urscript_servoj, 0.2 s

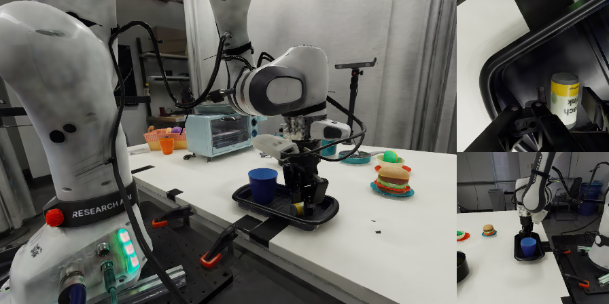R joints -25 10 -1 -154 3 165 0, 364 -181 20, 0 0 -100, 46 89 0, 44. Camera -84 -415 289, 66 70 -25, 72 -70 -6
servoj([-0.4416, 0.1782, -0.0089, -2.6948, 0.0467, 2.8796, -0.0078])
rq_move(128)

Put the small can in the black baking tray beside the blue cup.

servoj([-0.4439, 0.0948, -0.0098, -2.6950, 0.0464, 2.7868, -0.0097])
rq_move(129)
